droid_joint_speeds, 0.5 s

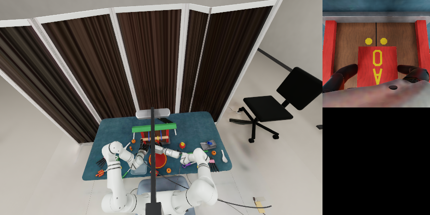R joints 59 -104 10 -55 -109 51 -72, 475 28 144, 86 3 -50, -3 100 1, 65, tips 0 92 124, -9 145 139, -14 82 80, -29 82 69, -48 84 66. L joints -91 -73 -2 -114 -25 56 234, 475 148 233, 94 14 29, 30 -1 -95, 23, tips -5 98 109, 14 118 136, 14 82 76, 29 81 63, 47 85 58. Camera -106 -20 1255, 69 -2 -73, -7 -100 -4

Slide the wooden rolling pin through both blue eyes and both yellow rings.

[0.00, 0.00, 0.00, 0.00, 0.00, 0.01, 0.00, 0.72, 0.000, 0.000, 0.000, 0.000, 0.000, 0.000, 0.000, 0.000, 0.000, 0.000, 0.000, 0.000, 0.000, 0.000, 0.000, -0.02, -0.02, -0.01, 0.01, -0.02, 0.01, 0.00, 1.00, 0.000, 0.000, 0.000, 0.000, 0.000, 0.000, 0.000, 0.000, 0.000, 0.000, 0.000, 0.000, 0.000, 0.000, 0.000]
